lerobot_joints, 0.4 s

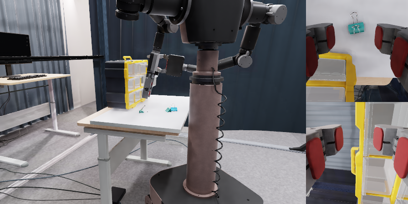R joints -79 96 -145 60 17 27 -101, 606 44 304, 66 73 15, 9 12 -99, 54. L joints -23 112 40 -76 -124 66 43, 330 183 103, 5 23 -97, -82 57 9, 72. Camera -808 679 355, 88 -42 -23, -43 -90 0
{"right_j1.pos": -78.8, "right_j2.pos": 95.7, "right_j3.pos": -144.7, "right_j4.pos": 60.4, "right_j5.pos": 16.7, "right_j6.pos": 27.4, "right_j7.pos": -100.8, "right_grip.pos": 51, "left_j1.pos": -23.2, "left_j2.pos": 112.4, "left_j3.pos": 39.5, "left_j4.pos": -76.5, "left_j5.pos": -124.2, "left_j6.pos": 66.0, "left_j7.pos": 43.3, "left_grip.pos": 68}

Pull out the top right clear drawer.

{"right_j1.pos": -79.1, "right_j2.pos": 95.8, "right_j3.pos": -144.8, "right_j4.pos": 60.0, "right_j5.pos": 16.7, "right_j6.pos": 27.8, "right_j7.pos": -100.8, "right_grip.pos": 51, "left_j1.pos": -21.3, "left_j2.pos": 111.6, "left_j3.pos": 38.9, "left_j4.pos": -76.4, "left_j5.pos": -121.7, "left_j6.pos": 66.5, "left_j7.pos": 42.3, "left_grip.pos": 67}
